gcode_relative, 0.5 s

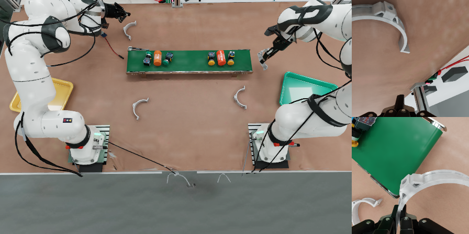R 417 -498 135, -19 31 -93, 53 -76 -37, 7. L 785 314 125, 40 -69 -60, 91 35 21, 0. Camera -178 14 1068, 27 0 -96, -1 -100 -1

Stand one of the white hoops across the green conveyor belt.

T1 G91 G1 X5.3 Y34.7 Z10.7 A19.2 B-3.8 C2.8 S0.1
T2 G91 G1 X-0.3 Y-0.9 Z0.0 A0.0 B0.0 C0.0 S0.4
